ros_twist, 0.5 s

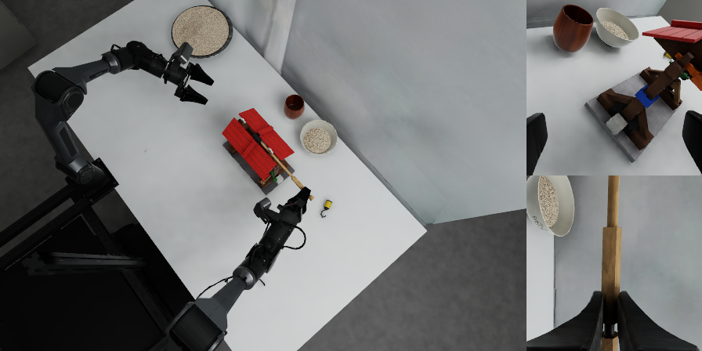R 470 -201 207, 93 28 -23, 24 0 97, 11. L 457 249 170, 46 -78 -43, -63 -63 46, 96. Camera 259 -277 1132, 16 20 -97, 77 -64 0

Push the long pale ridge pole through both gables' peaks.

right_twist: {linear: {x: -0.006, y: 0.025, z: 0.000}, angular: {x: 0.00, y: 0.00, z: 0.00}}
right_gripper: {position: 0.000}
left_twist: {linear: {x: 0.000, y: 0.000, z: 0.000}, angular: {x: 0.00, y: 0.00, z: 0.00}}
left_gripper: {position: 0.097}
